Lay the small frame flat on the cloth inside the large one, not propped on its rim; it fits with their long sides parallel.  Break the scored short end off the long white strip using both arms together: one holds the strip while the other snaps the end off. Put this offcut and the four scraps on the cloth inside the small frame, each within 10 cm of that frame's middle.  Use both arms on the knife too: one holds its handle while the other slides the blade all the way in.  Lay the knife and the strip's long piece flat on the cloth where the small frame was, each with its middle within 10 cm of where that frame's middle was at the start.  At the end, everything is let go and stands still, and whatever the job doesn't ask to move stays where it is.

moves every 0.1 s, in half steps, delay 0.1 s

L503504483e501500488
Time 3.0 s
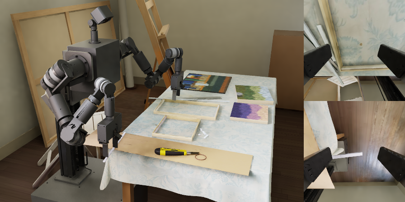C521 R449698602498600501464500407086e407669587 L538697789496600501466499406086e506667818

L510518430496496502500e502502457
L518528375493492499500e501500420
L521530334493494494500e497492393
L518526314496496491500e493482380
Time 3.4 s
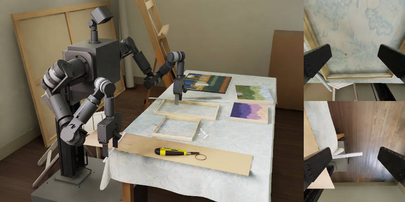C521 R449698602498600501464500407086e407669587 L542701771497600499470498404086e506667807

L512512310495500485500e488472378
L503500325495504480500e481468392
L501490363498504481500e482468413
L499490415499502487500e487478447
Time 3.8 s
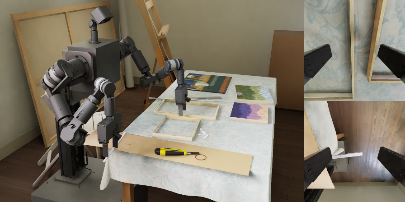C521 R449698602498600501464500407086e407669587 L545703734510599497470500404086e504662785

L497496464e493492479
L495502489
L495502494
L495502494
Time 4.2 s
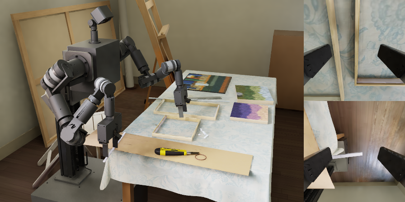C521 R449698602498600501464500407086e407669587 L545702727514599496470501405086e503659779

L495502494
L495500494
L497502497
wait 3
L499504498500500500460
L499510498500500500460
L498512501500500500460
L498510501500500500472e522492523
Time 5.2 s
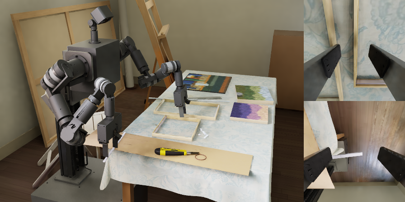C521 R449698602498600501464500407086e407669587 L545703726514599496470500405041e503660779

L499508498500500500491e528488527
L501508502
L500508500
L500504500
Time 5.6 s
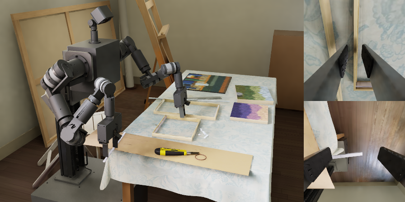C521 R449698602498600501464500407086e407669587 L545705726514599496470500405023e506659783

L500504500e517488514
L500506500e522486519
L501504502
L500504500
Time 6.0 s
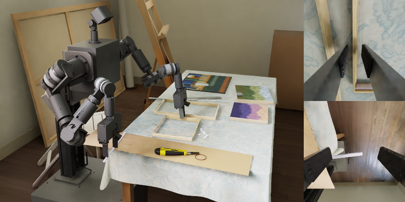C521 R449698602498600501464500407086e407669587 L544706726514599496470500405023e508658785

L500504500
L500504500
L500506500e514488511
L500506500e516488515
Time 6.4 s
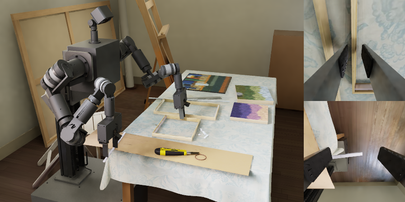C521 R449698602498600501464500407086e407669587 L544707726514599496470500405023e508657785

L501504502
L500504500
L500504500
L500504500
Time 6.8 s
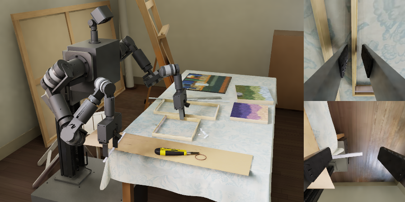C521 R449698602498600501464500407086e407669587 L544708726514599496470500405023e510656787

hold
Le507492506
Le507492506
hold
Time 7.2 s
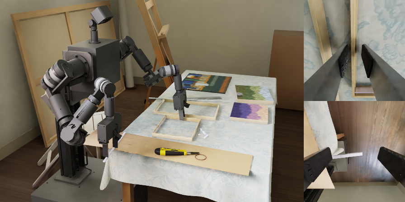C521 R449698602498600501464500407086e407669587 L544709726514599496470500405023e510656787

hold
hold
hold
L500500500500500500477
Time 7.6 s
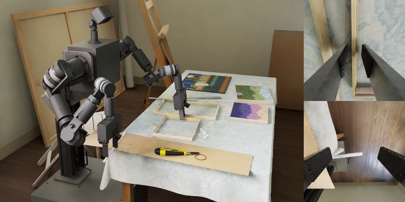C521 R449698602498600501464500407086e407669587 L544709726514599496470500405023e511656788

L500500500500500500477
hold
hold
hold
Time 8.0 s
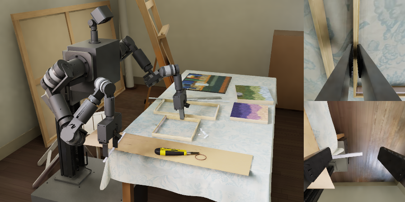C521 R449698602498600501464500407086e407669587 L544709726514599496469500405005e511655788

L500482500
L500464500
L506444504
L510432508
L517440514
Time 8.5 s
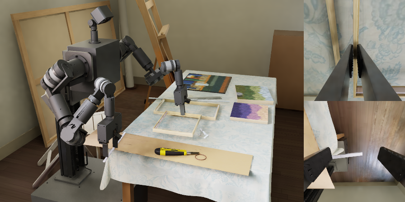C521 R449698602498600501464500407086e407669587 L546700727514599497470501405005e513652787

L524452520
L515474513e517476512
L503494503e509488509
hold
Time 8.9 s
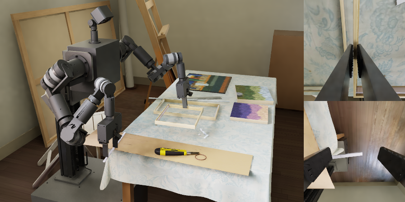C521 R449698602498600501464500407086e407669587 L548692729514599496470500405005e516646788

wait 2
L501500502e500498500
L503502503501504502495e500498500
L508502503501508502495e502496499
L511502506503510501495e503496503
